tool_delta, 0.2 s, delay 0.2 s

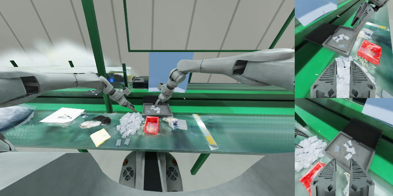R 105 440 629, -24 91 35, 83 0 56, 59. L -122 457 595, 53 81 25, 42 0 -91, 54. Base. Camera 576, 0 50 87, 100 0 0

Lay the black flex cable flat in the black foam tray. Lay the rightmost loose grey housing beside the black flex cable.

done
